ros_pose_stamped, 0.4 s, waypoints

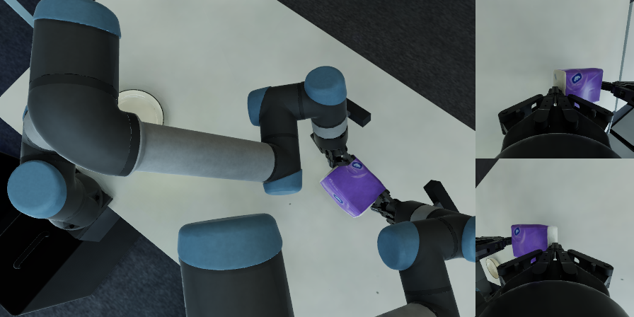R 459 -372 119, 8 41 -91, -18 -89 -41, 1. L 488 -225 111, -8 -39 -92, -17 -90 40, 1. Camera 159 -178 1059, 19 15 -97, 62 -78 0
right_pose: {position: {x: 0.4587, y: -0.3721, z: 0.1186}, orientation: {x: -0.973, y: 0.096, z: -0.020, w: 0.211}}
right_gripper: {position: 0.0012}
left_pose: {position: {x: 0.4880, y: -0.2247, z: 0.1113}, orientation: {x: 0.974, y: -0.094, z: -0.024, w: 0.205}}
left_gripper: {position: 0.0012}

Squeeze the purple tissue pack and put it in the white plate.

right_pose: {position: {x: 0.4527, y: -0.3548, z: 0.1228}, orientation: {x: -0.972, y: 0.095, z: -0.019, w: 0.212}}
right_gripper: {position: 0.0000}
left_pose: {position: {x: 0.4813, y: -0.2122, z: 0.1210}, orientation: {x: 0.972, y: -0.097, z: -0.021, w: 0.211}}
left_gripper: {position: 0.0000}
